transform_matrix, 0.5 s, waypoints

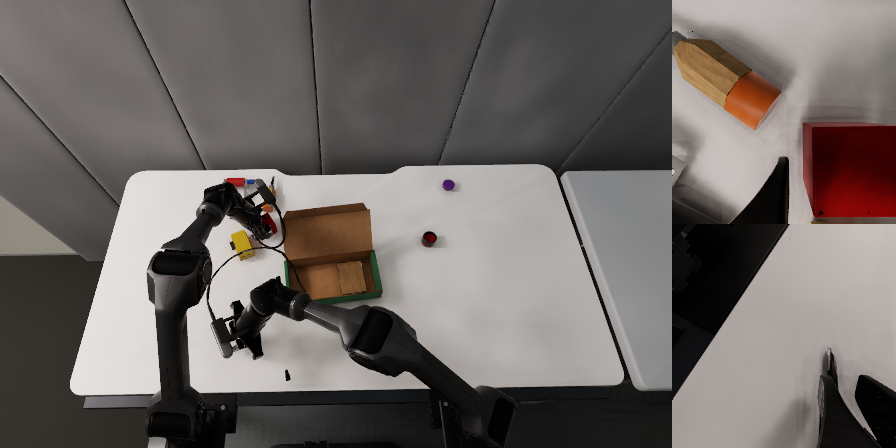R 179 241 26, -25 48 -84, 88 48 2, 21. L 502 204 34, 18 -28 -94, -83 -56 1, 69. Camera -46 5 1025, 49 -1 -87, 0 -100 1
right matrix: -0.411 0.877 -0.248 0.179 0.734 0.480 0.481 0.241 0.541 0.015 -0.841 0.026; gripper: 0.021
left matrix: 0.531 -0.828 0.177 0.502 -0.779 -0.560 -0.281 0.204 0.332 0.011 -0.943 0.034; gripper: 0.069

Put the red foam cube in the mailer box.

right matrix: -0.410 0.875 -0.256 0.178 0.740 0.484 0.468 0.239 0.533 0.003 -0.846 0.045; gripper: 0.022
left matrix: 0.520 -0.834 0.187 0.506 -0.784 -0.552 -0.285 0.199 0.340 0.002 -0.940 0.035; gripper: 0.068
